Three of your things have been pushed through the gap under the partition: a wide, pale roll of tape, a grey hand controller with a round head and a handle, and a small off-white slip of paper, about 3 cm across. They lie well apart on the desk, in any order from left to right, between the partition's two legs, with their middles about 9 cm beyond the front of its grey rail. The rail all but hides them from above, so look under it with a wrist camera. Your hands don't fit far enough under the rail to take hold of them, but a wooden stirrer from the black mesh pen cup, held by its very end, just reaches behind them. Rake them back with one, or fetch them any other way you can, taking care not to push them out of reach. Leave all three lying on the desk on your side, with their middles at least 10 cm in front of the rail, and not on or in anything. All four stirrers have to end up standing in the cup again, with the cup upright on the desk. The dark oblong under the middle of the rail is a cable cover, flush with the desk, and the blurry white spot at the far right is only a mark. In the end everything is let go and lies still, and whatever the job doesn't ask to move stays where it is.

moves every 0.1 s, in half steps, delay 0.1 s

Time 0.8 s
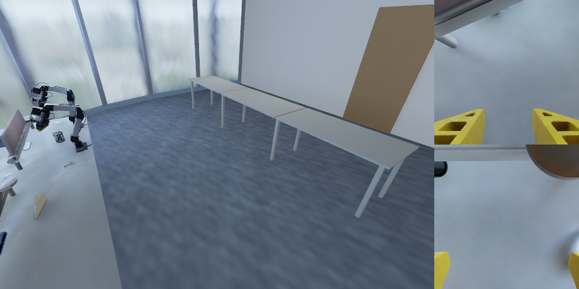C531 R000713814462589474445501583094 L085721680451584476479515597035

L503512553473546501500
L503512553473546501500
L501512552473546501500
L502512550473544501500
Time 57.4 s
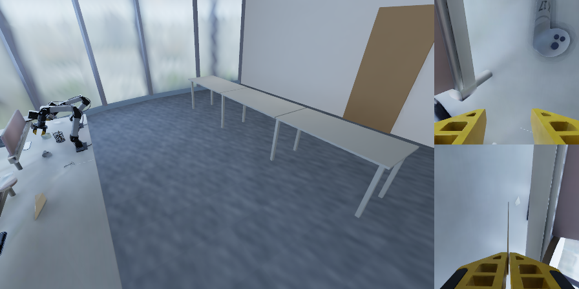C531 R000748801432559457451419468001 L086727669461588473574548548033

R473546518502490497500
R465550520496492502500
R471550521
R484574509496492502500
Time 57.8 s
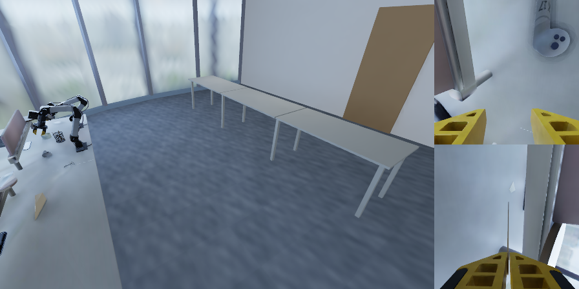C531 R000750806429555457454417470001 L086727669461588473574548548033

R486586495489492512500
R497602491488492511500
R507612486491492506500
R500578483493494503500
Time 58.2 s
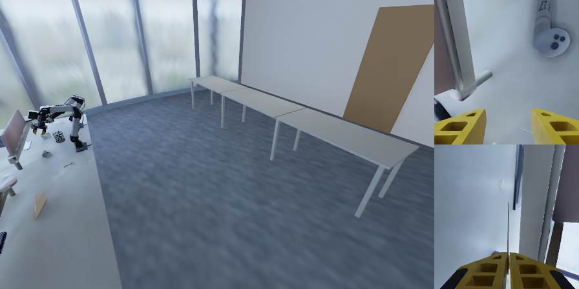C531 R000759805422540452467408477001 L086727669461588473574548548033

R491550484497498498500
R485522483497498498500
R484512484496500499500
R486502485
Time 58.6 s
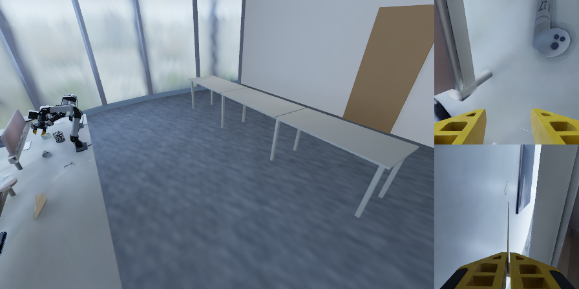C531 R000766804421537450470407478001 L086727669461588473574548548033

R484498484
R487500484
R488502482
R488502482
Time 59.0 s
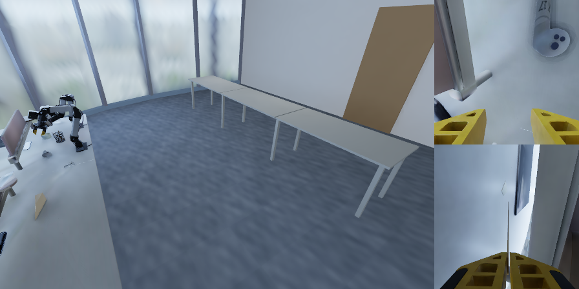C531 R000766802421536450471407479001 L086727669461588473574548548033

R487502484
R487504484
R492502487
R497502491
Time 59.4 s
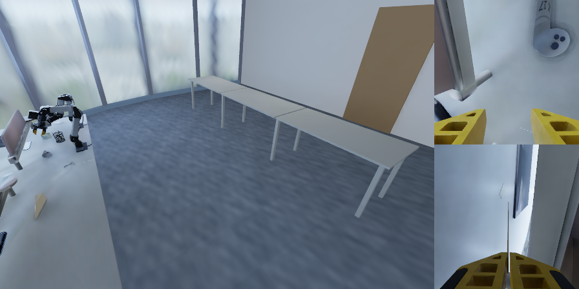C531 R000766800422536449471407479001 L086727669461588473574548548033

R502500494
R502500494
R502502494
R502500494
R502500494
R502500494
R502502494
R502500494
R501500496
